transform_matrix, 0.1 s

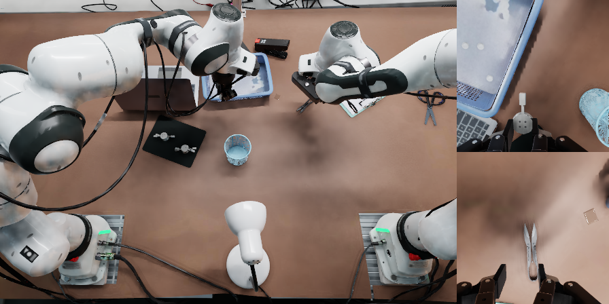R 495 -277 80, 0 -3 -100, 78 62 -1, 44. L 459 64 165, -4 7 -100, -87 -50 0, 27. Camera -46 29 1028, 32 2 -95, -1 -100 -2
right matrix: -0.620 0.785 0.004 0.495 0.785 0.619 -0.027 -0.277 -0.024 -0.014 -1.000 0.080; gripper: 0.044
left matrix: 0.495 -0.868 -0.038 0.459 -0.866 -0.496 0.067 0.064 -0.077 0.000 -0.997 0.165; gripper: 0.027

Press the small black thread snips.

right matrix: -0.635 0.772 -0.003 0.512 0.772 0.635 -0.001 -0.272 0.001 -0.003 -1.000 0.055
left matrix: 0.495 -0.868 -0.037 0.459 -0.866 -0.496 0.066 0.064 -0.076 0.000 -0.997 0.165; gripper: 0.000
